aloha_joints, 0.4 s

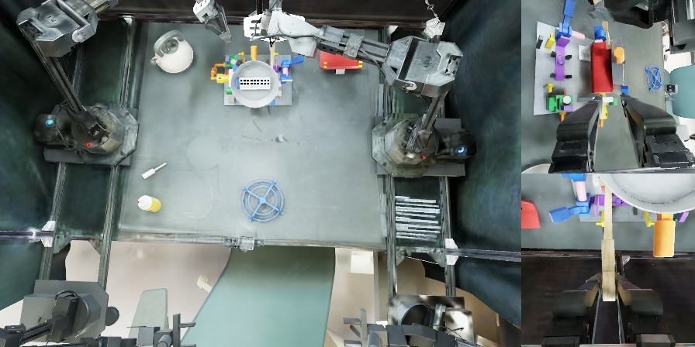R joints -21 17 -11 -30 72 74, 263 -44 200, 53 3 -85, -4 100 0, 11. L joints 53 17 -3 -49 80 45, 239 79 201, -46 -60 -65, -79 -7 61, 20. Camera -291 -28 1016, 18 0 -98, 4 -100 0
[0.918, 0.290, -0.053, -0.863, 1.395, 0.785, 0.32, -0.369, 0.301, -0.193, -0.516, 1.253, 1.295, 0.18]

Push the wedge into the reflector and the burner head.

[0.918, 0.290, -0.053, -0.863, 1.395, 0.785, 0.33, -0.350, 0.295, -0.153, -0.525, 1.232, 1.327, 0.00]
